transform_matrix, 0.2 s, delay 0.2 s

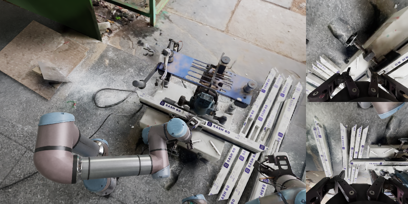R 368 -375 426, 49 -2 -87, 3 100 -1, 88. L 400 -41 231, 24 -26 -94, 75 66 0, 61. Camera 69 15 1253, 39 19 -90, 44 -90 0
right matrix: -0.873 0.031 0.487 0.368 0.021 0.999 -0.025 -0.375 -0.487 -0.011 -0.873 0.426; gripper: 0.088
left matrix: -0.619 0.749 0.235 0.400 0.702 0.662 -0.261 -0.041 -0.351 0.004 -0.936 0.231; gripper: 0.061

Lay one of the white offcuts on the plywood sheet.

left matrix: -0.590 0.778 0.215 0.422 0.729 0.628 -0.270 -0.071 -0.346 -0.003 -0.938 0.197
